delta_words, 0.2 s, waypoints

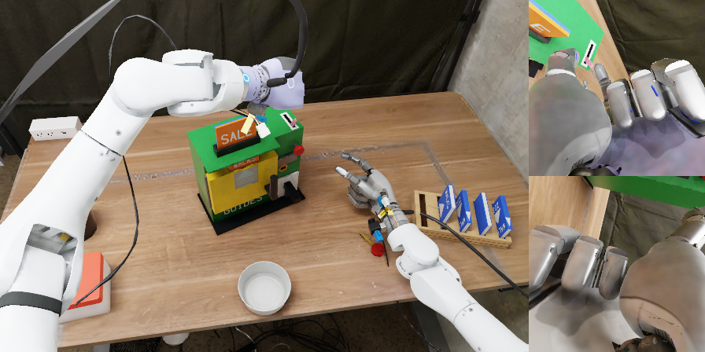R 188 760 651, -93 -7 37, -28 -52 -81, 95, tips -76 -106 229, -77 -221 229, -30 -142 132, -9 -145 129, 10 -152 121. L 11 530 612, -29 71 65, 86 -12 50, 27, tips -55 155 215, -54 190 216, -24 157 120, -4 160 116, 15 166 107. Camera 876, 0 77 64, 100 0 0

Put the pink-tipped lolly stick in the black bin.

L right 58 down 28 away 3 cw 3 tipleft 2 open 3t500500500i500500500
